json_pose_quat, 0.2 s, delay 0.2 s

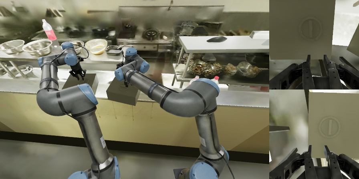R 660 51 226, 4 12 -99, 94 -33 0, 35. L 756 458 226, 0 0 -100, -5 -100 0, 36. Camera -101 38 933, 70 -4 -71, -6 -100 0
{"right": {"position": [0.660, 0.051, 0.226], "rotation": [0.037, -0.815, -0.577, -0.052], "gripper": 0.035}, "left": {"position": [0.756, 0.458, 0.226], "rotation": [0.001, 1.000, -0.023, 0.000], "gripper": 0.036}}

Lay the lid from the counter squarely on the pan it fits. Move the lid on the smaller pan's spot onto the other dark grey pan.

{"right": {"position": [0.651, 0.046, 0.230], "gripper": 0.036}, "left": {"position": [0.746, 0.456, 0.232], "rotation": [0.001, 1.000, -0.024, 0.001]}}
